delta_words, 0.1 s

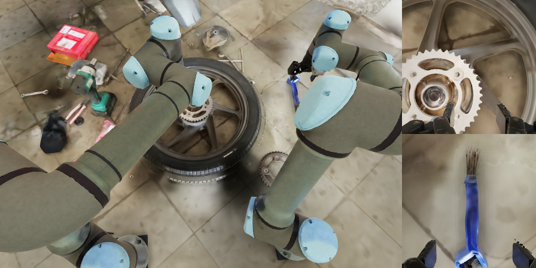R 437 828 627, 0 100 0, -100 0 4, 87. L -105 723 467, -1 100 -5, -90 -3 -43, 52. Camera 926, -2 92 40, 100 2 0

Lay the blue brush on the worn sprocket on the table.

R left 1 down 4 away 1 tipaway 0 L right 0 tipaway 0 open 1
